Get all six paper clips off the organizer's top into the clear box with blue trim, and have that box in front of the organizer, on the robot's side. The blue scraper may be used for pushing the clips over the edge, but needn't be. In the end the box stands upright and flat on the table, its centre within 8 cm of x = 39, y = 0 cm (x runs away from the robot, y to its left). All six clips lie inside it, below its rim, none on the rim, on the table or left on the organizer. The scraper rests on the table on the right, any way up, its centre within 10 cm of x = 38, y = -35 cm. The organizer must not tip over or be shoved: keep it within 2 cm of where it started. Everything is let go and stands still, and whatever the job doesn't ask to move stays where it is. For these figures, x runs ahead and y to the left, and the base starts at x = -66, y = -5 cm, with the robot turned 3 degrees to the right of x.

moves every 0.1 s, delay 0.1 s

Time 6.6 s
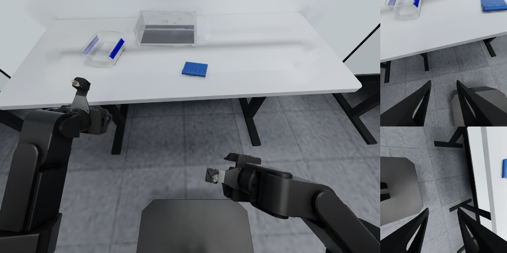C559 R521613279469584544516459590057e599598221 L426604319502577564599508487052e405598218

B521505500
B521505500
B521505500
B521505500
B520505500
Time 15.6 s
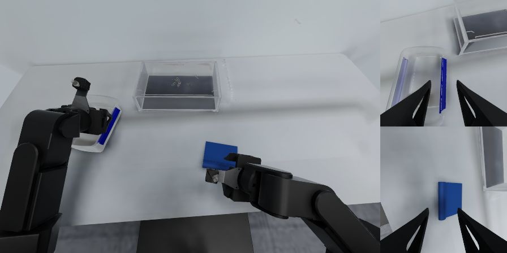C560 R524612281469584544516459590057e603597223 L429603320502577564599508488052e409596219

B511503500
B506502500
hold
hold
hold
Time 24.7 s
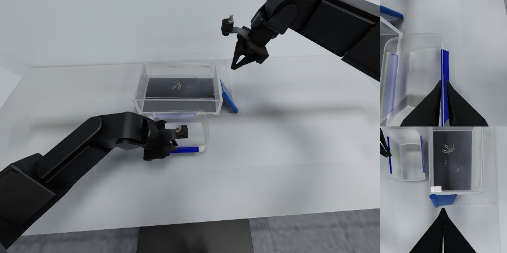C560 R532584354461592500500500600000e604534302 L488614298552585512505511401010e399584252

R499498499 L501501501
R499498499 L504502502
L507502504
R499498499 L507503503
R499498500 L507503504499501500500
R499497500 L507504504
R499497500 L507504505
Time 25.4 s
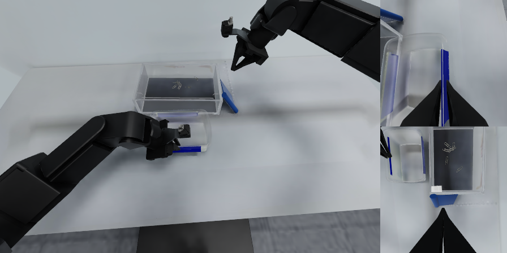C560 R534585352462592500501501600000e605534299 L491614298553584510502510401010e400585254

R499498500 L500500500
L500500500500500500500
hold
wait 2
R504508495504503505540 L502501501
R508517490508506511540 L503501502
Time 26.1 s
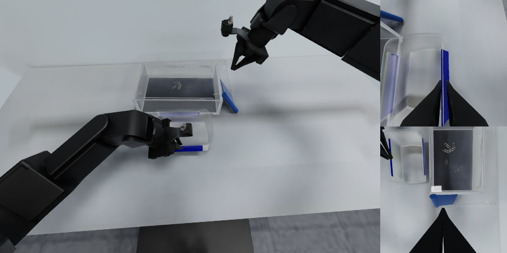C560 R533584352460592502502498600004e606535298 L492614298553584510502510401010e401586255

R515526482507508513540 L504502503500501501500
R517530481507508512522 L506502504
R509522481508507514509 L507502505
R508519482508507514500 L507503504499500501500
R511522483508507512500 L506504504e503496512
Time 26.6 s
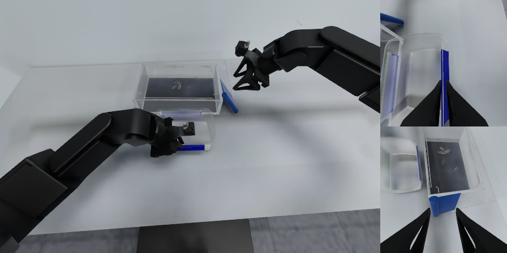C560 R538595347442578523517484597051e619548283 L494614299553584509501510401010e403586257

R512523483508508512500 L506504504498501501500e502495513
R511524484508508513500 L502504505
R510526484508507513500 L502504506
R506526489506507510500 L502505505
R502523493504506508500 L502505504
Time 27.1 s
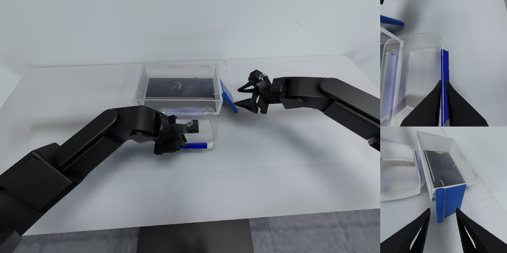C560 R541607340430557543534474590051e626559267 L496614301553584508500510400011e404585261

R499518498504505507500e495521485 L502505504
R501513500502504504500e496516489 L502504503e501496508
R497511503500503502500 L501504503e500495508
R498509507 L498505502
R499508508 L498504502
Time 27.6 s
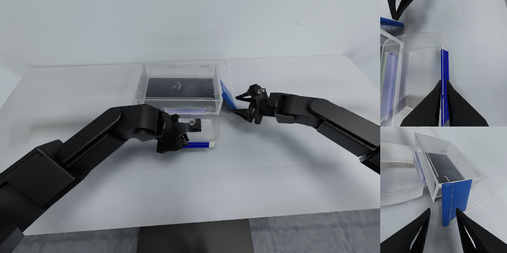C560 R539612339428549549540472587051e624566262 L498614302553584508499509400011e404584263

R498507507 L498504502
R499508507 L497504502
R498509507 L497504502
R498508507 L497504503
R500505506 L498504502
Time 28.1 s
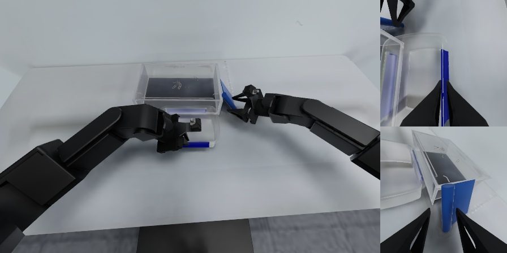C560 R537615341428549549541473587051e622568263 L498614302553584508499509400011e404584263

R502503504 L498503501
R504503504 L498502501
R504503504 L498502501
R504503504
R504503504
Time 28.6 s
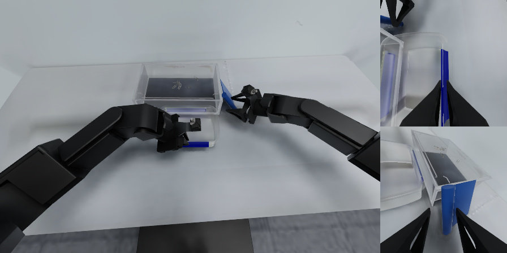C560 R537615341428549549541473587051e621569263 L498615302553584507499509400011e404584263

R502502503
hold
hold
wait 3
R500500503500500500493
R499501506500500500493
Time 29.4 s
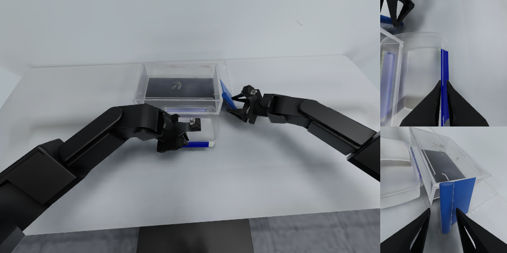C560 R537616342429549550541473587050e621569264 L498615302553585507499509400011e404584263

R499501506500500500487
R499501504500500500491
R500501501499500500488
R500501500499500500492
hold
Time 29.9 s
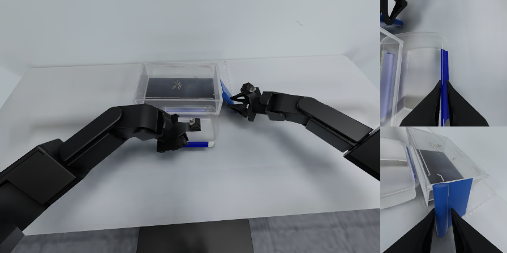C560 R535616346428549549540472587029e620569269 L496615303553585508502509400011e404584262

hold
hold
hold
R500500499500499500473
R500500499500499500473
R500503498499500499478
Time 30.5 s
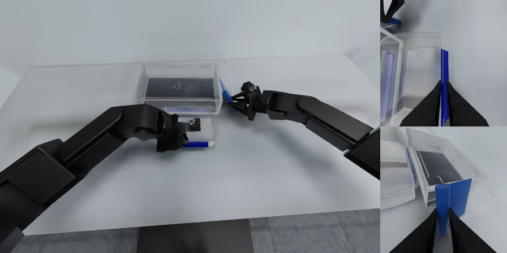C560 R535615347427548549540472587023e620569269 L496615303553585508502509400011e404584262

R500503498499500499478
R500502497499500500478
R500502498
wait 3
R501497499502496499490
R503493498504492497490
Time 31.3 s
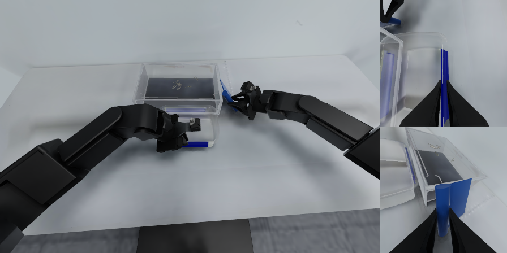C560 R535615347427548549539472587023e620568269 L496615303553585508502509400011e404584262

R506489498506487495490
R506483500508485495490
R508479504507485494490
R509476505507486494490
R509469509504489490490
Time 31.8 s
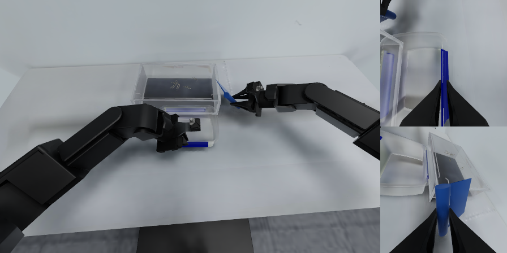C560 R536610344420551533513462591023e622561274 L496615303552585508502509400011e404584262

R509464510499492487490
R502457514496497489490
R499460515494502488490
R495469512491503488490
R488471511491503489490
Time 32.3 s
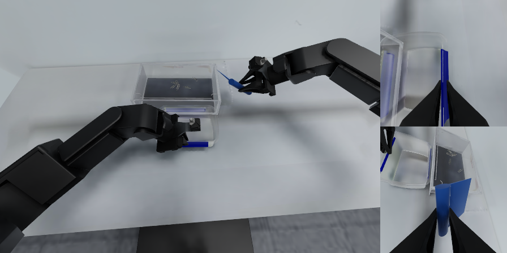C560 R539596347433571520498471596023e621548284 L496615303552585508502509400011e404584262

R485473514492503488490
R485475514491502488490
R482479515491502487490
R480481517491502487490
R482484514492502490490
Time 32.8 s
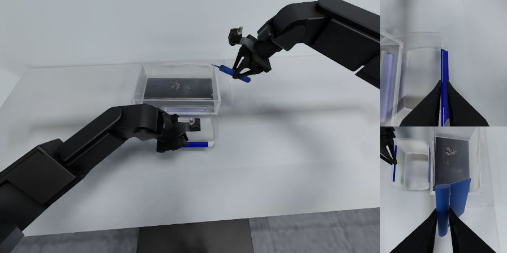C560 R532586350453588506497492600023e610537297 L496615303552585508502509400011e404584262

R486487514494502491490
R495492508497502495490
R499495507
R501496503
R501496503
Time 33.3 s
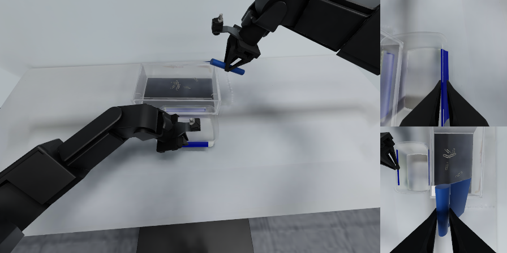C560 R527583353463593499498500600023e601530305 L496615303552585508502509400011e404584262

R501496503
R501496503
R501496502
R501496502
R500497501
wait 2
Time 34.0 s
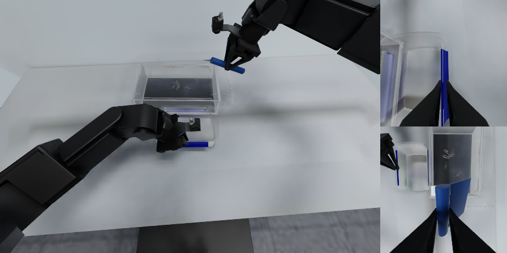C560 R527582354463593500498499600022e600530305 L496615303552585508502509400011e404584262

hold
R494501501500500499490 L501500500500500501520
R488502502500500497490 L501501500500500501520
R480503503500499494490 L501498500500500500526
R470504503500498493490 L500494500500500500515
R471504503500498493490 L493481500500500500508
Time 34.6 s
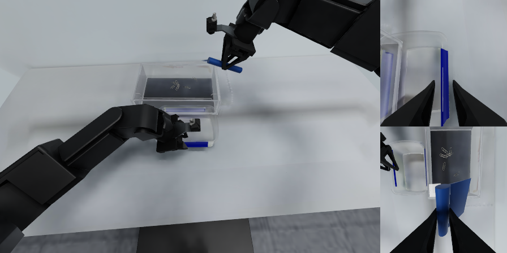C560 R523583355468595501500499600022e597529307 L496616303551585508502508400039e404583262

R477505503500499494490e473488512 L487468501
R483505504500500495490e477486510 L482463505504500500500
R484503504500500494490 L476468511503499498500e473470505
R480504502499500494490 L472473513502499495500e470468500
R478505500499499495490 L465480517502497499500
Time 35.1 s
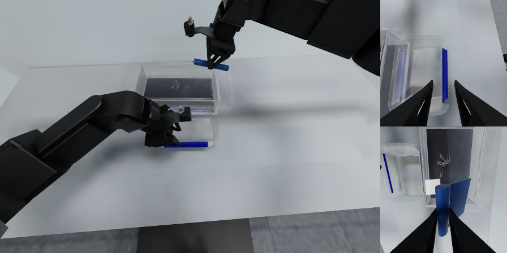C560 R513584357478598501499499600022e584525312 L489604304554584507503506400043e397576263

R479504502500499495490 L467487514500497497500
R481504503500500495490e471486507 L468489517500497495500
R482504504500500495490e470483507 L463492522499494497500
R484503504500499493490 L463494524499494497500
R481505503499500494490 L464493524500495495500
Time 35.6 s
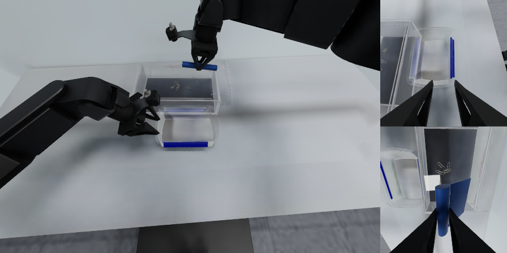C560 R504586358487599501499499600022e571521316 L474599309560580507506505400043e386566259

R481507502500500494490 L463494524500494496500
R481506501500500495490 L462495523499494496500
R484506502500500495490e470491502 L467495521499495496500
R487506502499500496490e472489501 L471496520499494497500
R491503503501500495490 L476494517500496497500
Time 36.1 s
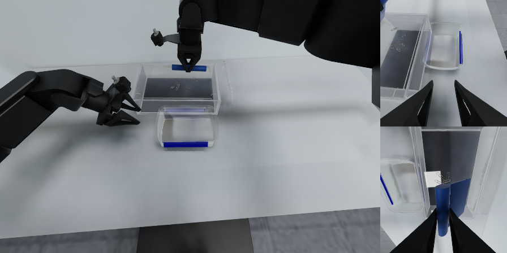C560 R496589359496600500498500600022e559519317 L459598317566574509511502401043e381560255

R493502502 L483495512500497498500
R494505500 L485494512500497499500
R495506500500500498490 L487494509501498498500
R494507498e485495499 L487494510501497499500
R493507497e485494499 L487496509
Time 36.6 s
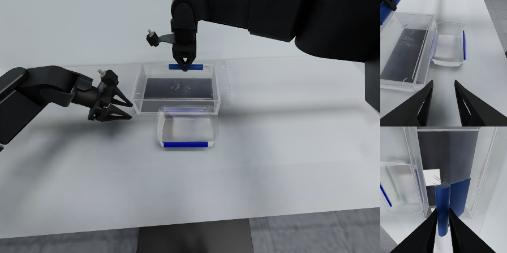C560 R494590360499600501500499600022e553517317 L453597321569571510514500401043e380559255

R497503499500499497490 L489496508500498499500
R496501501 L489495508
R495503500500499499490 L489494508
R495504498 L490493508501498499500
R496503497 L494493507
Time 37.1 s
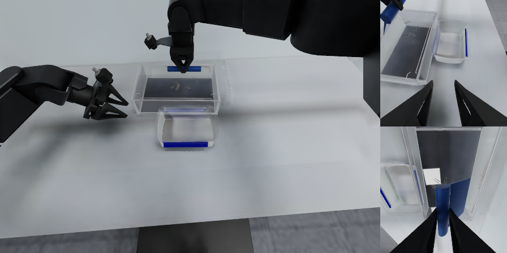C560 R492591360501600501499499600022e549516317 L450598322570571510515499401043e380558255

R497503497 L495495504
R498503498 L497495503
R498503497 L497495503
R498503498 L497495503
R498503497 L497495503
R498502498 L497496502
Re496497500 L498497502
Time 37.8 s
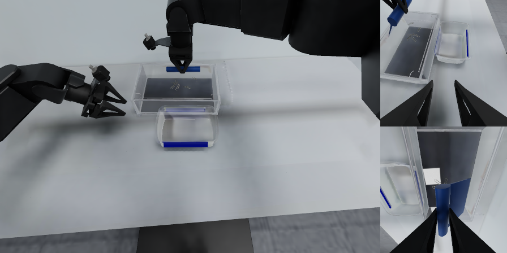C560 R492591360501600501498499600022e548516317 L449597323570570511516500401043e380557255

L499498501
hold
R499497501
R499497501
R499497501
R499498501
